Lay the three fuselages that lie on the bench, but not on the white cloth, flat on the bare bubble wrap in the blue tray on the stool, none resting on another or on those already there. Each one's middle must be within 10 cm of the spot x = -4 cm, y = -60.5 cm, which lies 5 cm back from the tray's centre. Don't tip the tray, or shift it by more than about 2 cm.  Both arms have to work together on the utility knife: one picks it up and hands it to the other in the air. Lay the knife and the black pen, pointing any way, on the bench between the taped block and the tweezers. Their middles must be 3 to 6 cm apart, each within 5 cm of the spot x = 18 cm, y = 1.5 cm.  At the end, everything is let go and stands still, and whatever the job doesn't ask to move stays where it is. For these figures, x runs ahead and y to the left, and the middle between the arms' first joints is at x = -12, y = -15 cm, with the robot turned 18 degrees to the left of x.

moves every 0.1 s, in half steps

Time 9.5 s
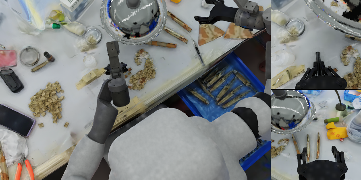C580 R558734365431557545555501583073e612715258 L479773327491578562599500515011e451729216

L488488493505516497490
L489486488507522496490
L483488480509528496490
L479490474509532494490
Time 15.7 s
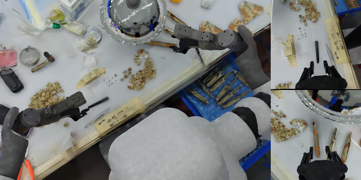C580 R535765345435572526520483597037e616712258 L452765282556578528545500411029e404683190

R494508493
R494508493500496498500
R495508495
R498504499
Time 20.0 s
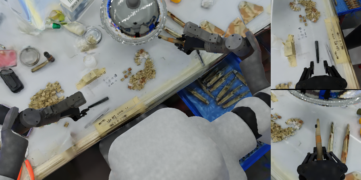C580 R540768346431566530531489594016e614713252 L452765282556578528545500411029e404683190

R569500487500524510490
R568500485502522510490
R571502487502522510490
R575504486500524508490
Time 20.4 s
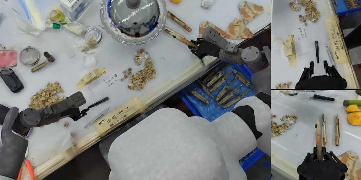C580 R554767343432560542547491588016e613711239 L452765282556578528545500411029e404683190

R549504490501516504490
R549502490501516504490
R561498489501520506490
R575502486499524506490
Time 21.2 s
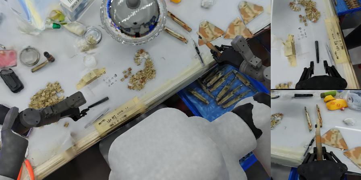C580 R578767338441553561570496572016e608706223 L452765282556578528545500411029e404683190

R549502488501516504490
R547504482501518504490
R560504477501524506490e492478467
R567510471499526506490e496472468
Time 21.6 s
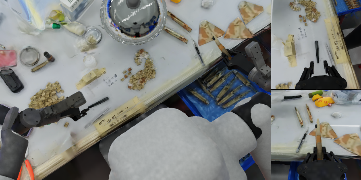C580 R589767334448550569580499560016e605703217 L452765282556578528545500411029e404683190

R564514466501526504490
R565516463501528506490
R554514468501524506490e493476473
R552518467501526504490e498472476
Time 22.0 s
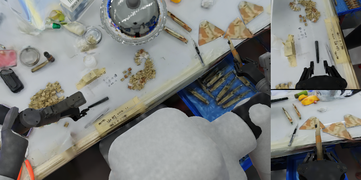C580 R600768329459547578589501546016e602700212 L452765282556578528545500411029e404683190

R551530456499528504490
R542528461499524504490
R537532466499524502490e498482484
R543536465499530502490e502478485
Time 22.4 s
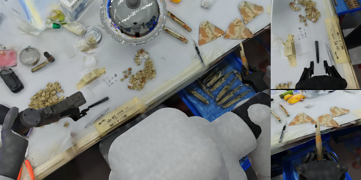C580 R611774322475545586596503526016e599697207 L452765282556578528545500411029e404683190

R531540459495522503490
R528544462495522503490
R530550464495528503490e495498495
R523548468495526503490e506492499
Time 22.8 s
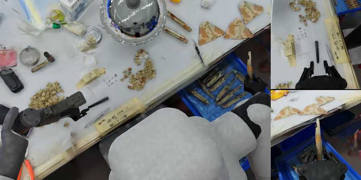C580 R618783315491548587600506508016e598696205 L452765282556578528545500411029e404683190

R516552465492520502490
R520558462492524502490
R517556467495524503490
R513558468495524503490e509508510
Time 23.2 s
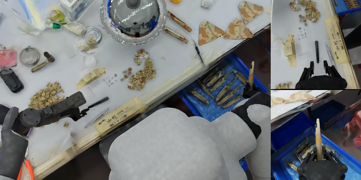C580 R622792308502552586600507493016e595697205 L452765282556578528545500411029e404683190

R513562468493526504490e515506513
R504562466490520502490
R504560468490522502490
R504562466491526504490e498520515
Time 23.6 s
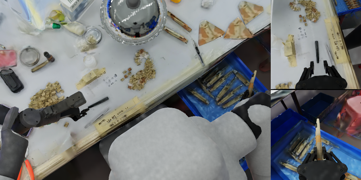C580 R626805301519557580596507472016e595701208 L452765282556578528545500411029e404683190

R503558468493524504490e508516517
R497560470490520502490
R498564467488524503490
R495556470491522504490
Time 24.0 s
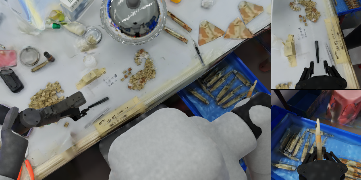C580 R628817294531563572589506456016e594705211 L452765282556578528545500411029e404683190

R492554469491524504490e501522522
R495560464490528502490e505524528
R489550474492518502490
R487548474493520504490
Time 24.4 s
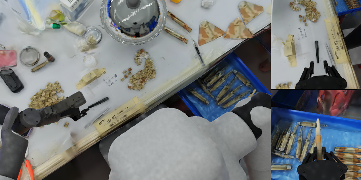C580 R628828287541567561580505440016e593709215 L452765282556578528545500411029e404683190

R490548469490522502490
R489542474492520502490e502520526
R494526485496512501490e520510524
R489522490496506501490
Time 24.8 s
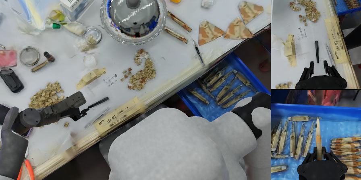C580 R627835282548571552572503431016e592713219 L452765282556578528545500411029e404683190

R490522486496510501490
R491520488496510501490
R493516489496508501490e513508519
R496514491498508500490e521504519
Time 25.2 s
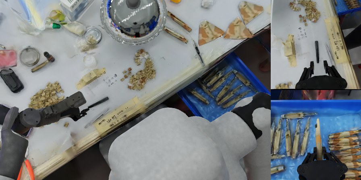C580 R626838280551572547566501425016e592715221 L452765282556578528545500411029e404683190

R493510498
R493508496498502500490
R495508495498504500490
R494510493498504500490e510504514
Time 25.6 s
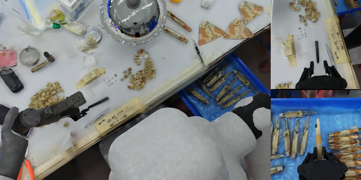C580 R626840279552573545565501424016e593716223 L452765282556578528545500411029e404683190

R494510491496504501490e513504517
R495508497
R496504499
R496502501
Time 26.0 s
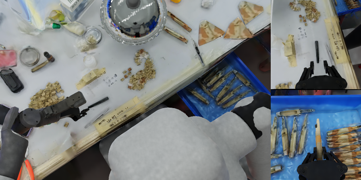C580 R626841278552573543564500423016e595716225 L452765282556578528545500411029e404683190

R496502501
hold
R496500501
R496500501
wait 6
R504512493500504500490
R511522485
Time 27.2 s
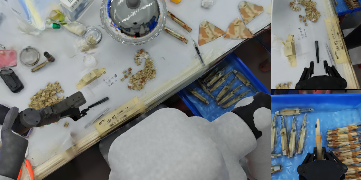C580 R626842277553573543563500423016e594717226 L452765282556578528545500411029e404683190

R509534487500504500490
R510536489
R505532495502504500490
R503518497
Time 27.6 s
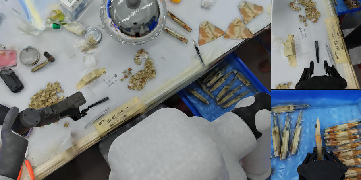C580 R628848275554573542562500421016e590722232 L452765282556578528545500411029e404683190

R498516500e496512526
R498518500e497514530
R497518505
R497514503
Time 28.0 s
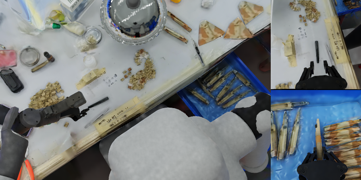C580 R628852274554573542561500421016e588724237 L452765282556578528545500411029e404683190

R499512502
R500510502
R498510500
R498512500
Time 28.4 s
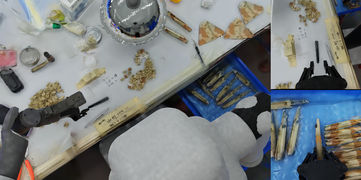C580 R628854274554573542562500421016e586726240 L452765282556578528545500411029e404683190

R498508500
R499504502500502500514
R498500500500500500505
hold
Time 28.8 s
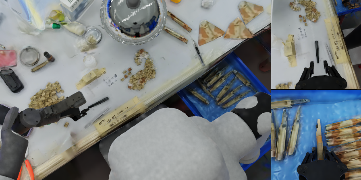C580 R627855275554573542561500421023e584727243 L452765282556578528545500411029e404683190

hold
hold
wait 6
R500486500
R500472500
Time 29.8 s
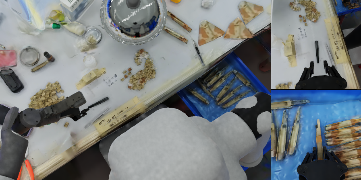C580 R627853275554573541561500421021e587725239 L452765282556578528545500411029e404683190

R501450506500496502500
R503434514503492503500
R504420534506480509500
R504412549507470511500
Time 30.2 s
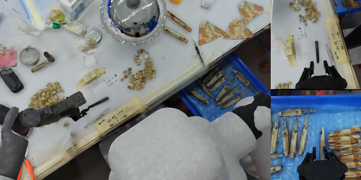C580 R627839280547574549568505427021e601713227 L452765282556578528545500411029e404683190

R504408559506466509500
R496410561506464509500
R487410563508466506500
R484408560508470506500
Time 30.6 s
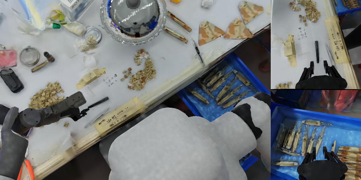C580 R626823291531574560582511444021e615700224 L452765282556578528545500411029e404683190

R478408559507474504500
R474406560507474502500
R467408560508476500500
R467408558508476500500
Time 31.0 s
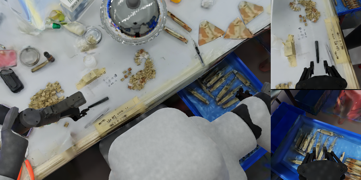C580 R619802305516570569591516463021e625684226 L452765282556578528545500411029e404683190

R461412557506476501500
R459412560508474498500e520448505
R454416563508474498505e516458504
R454420565508474498505
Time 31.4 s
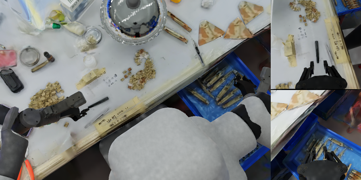C580 R610785317503567575597517481023e630674228 L452765282556578528545500411029e404683190

R445426571507468496505
R439434571507466496500
R442454564505470497500e505502511
R446470555503474497500e496518501
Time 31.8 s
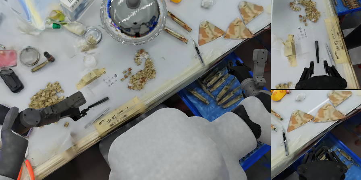C580 R599775328489565575599514502027e634670233 L452765282556578528545500411029e404683190

R450472556506478499500
R466480537506484499500
R464490536502484500500e499522511
R451496543500478498500e498532519
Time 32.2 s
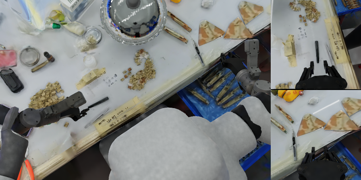C580 R589772336479564574598512517027e634674237 L452765282556578528545500411029e404683190

R444488557503476497500
R464492536503486497500
R463496534501484498500
R450502541499478496500
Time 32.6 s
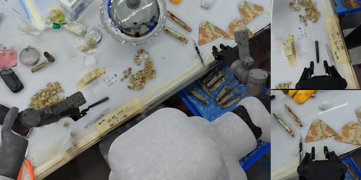C580 R581771344471564571595510530027e635678245 L452765282556578528545500411029e404683190

R442498549499476496500e501530553
R442500547497474495506e500528558
R441498552499474494506
R446496548499476494500
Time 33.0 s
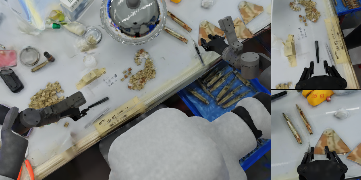C580 R571772352463567564589507545031e636682256 L452765282556578528545500411029e404683190

R447496546496476493500
R446492548496472491500
R456490540496478493500
R465488535496480493500
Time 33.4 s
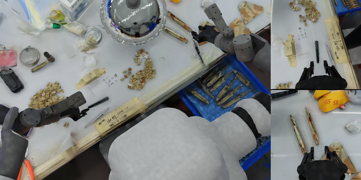C580 R560771361456572553580504560032e635681272 L452765282556578528545500411029e404683190

R466488531496480493500
R469484532498482492500
R479490522499488494500
R484490518499490496500e492498525
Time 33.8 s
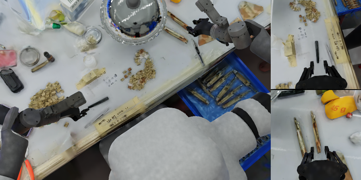C580 R555769365454576547573501569032e633679282 L452765282556578528545500411029e404683190

R485490514497490497500
R485488516499490496500
R489490513499492496500
R492492508500494498500
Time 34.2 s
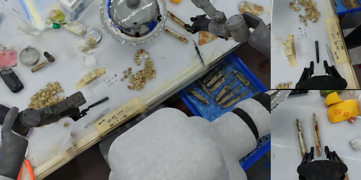C580 R553768367454578543568500573032e632678286 L452765282556578528545500411029e404683190

R493494506
R494494508498494499500
R490490511497492497500
R492490510
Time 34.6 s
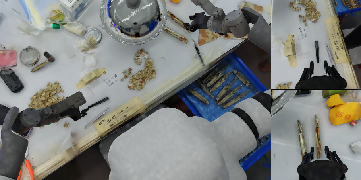C580 R552767369453579540565500576032e631677289 L452765282556578528545500411029e404683190

R495494503
R500498500
hold
hold
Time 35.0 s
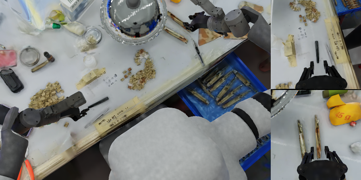C580 R552767369453579540565500576032e631677289 L452765282556578528545500411029e404683190

hold
hold
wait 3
R491508506499500496500
R484514512497498495500
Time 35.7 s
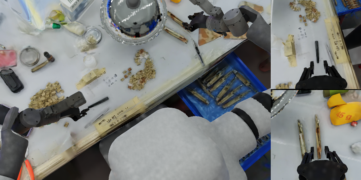C580 R551767369454580539565500576032e630677290 L452765282556578528545500411029e404683190

R475522525497498495500
R468532530497500495500
R465534527495500497500
R469532524
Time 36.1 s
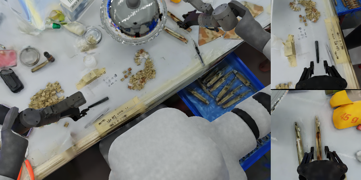C580 R546775374458583536564500577032e624688294 L452765282556578528545500411029e404683190

R480528517500500498500
R486528510
R489522507
R493518504
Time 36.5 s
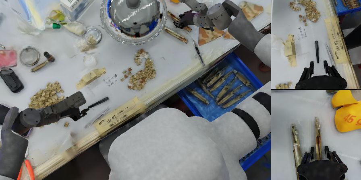C580 R544780376459584536564499577032e620693296 L452765282556578528545500411029e404683190

R496508501500500500468
R498504499498500500468
R498504499498500500480
R498502499500500500484
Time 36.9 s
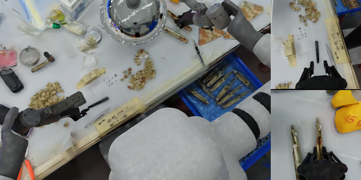C580 R543780376458584535564500577016e619694296 L452765282556578528545500411029e404683190

R499502496500500500484
R500502498500500500484
R500496498
R501486498
R505474497
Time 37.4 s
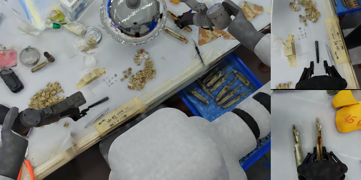C580 R543779375458584535564500577016e620693296 L452765282556578528545500411029e404683190

R507466496
R509470494
R511476493
R507488496
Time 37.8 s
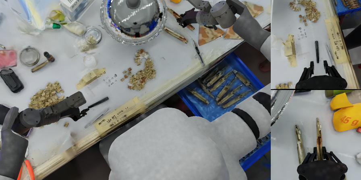C580 R545773374458584535564500577016e623688295 L452765282556578528545500411029e404683190

R504498499
hold
hold
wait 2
R500494498504504501490
